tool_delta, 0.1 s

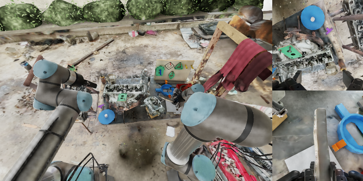R 317 857 573, -21 92 32, 52 -17 84, 34. L -301 548 500, 18 85 50, -94 0 34, 82. Camera 924, -1 77 63, 100 2 0

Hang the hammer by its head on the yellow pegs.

R517540470484500456466 L500500500500500500499
